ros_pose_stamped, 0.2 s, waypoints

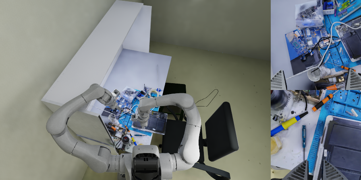R 358 -10 136, 0 0 -100, 100 -7 0, 25. L 465 220 341, 33 -3 -94, -59 -79 -18, 119. Camera -142 31 1435, 57 1 -82, -2 -100 -3
right_pose: {position: {x: 0.3576, y: -0.0098, z: 0.1355}, orientation: {x: 0.730, y: 0.683, z: 0.000, w: 0.001}}
right_gripper: {position: 0.0255}
left_pose: {position: {x: 0.4645, y: 0.2198, z: 0.3413}, orientation: {x: -0.931, y: 0.325, z: -0.161, w: 0.042}}
left_gripper: {position: 0.1186}

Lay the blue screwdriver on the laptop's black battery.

right_pose: {position: {x: 0.3510, y: -0.0029, z: 0.1230}, orientation: {x: 0.731, y: 0.682, z: -0.003, w: 0.000}}
right_gripper: {position: 0.0248}
left_pose: {position: {x: 0.4735, y: 0.2311, z: 0.3493}, orientation: {x: -0.927, y: 0.328, z: -0.168, w: 0.074}}
left_gripper: {position: 0.1193}
